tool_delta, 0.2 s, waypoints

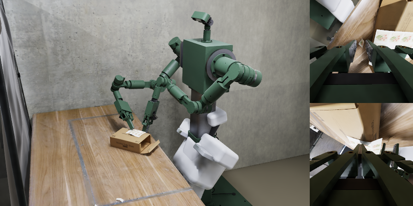R -143 805 1767, 39 47 -79, 65 47 59, 0. L -66 856 1797, -29 95 -13, -40 -24 -88, 24. Camera 897, 0 34 94, 100 0 0

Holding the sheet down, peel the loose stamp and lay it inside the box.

R500500500 L500501503499501501501
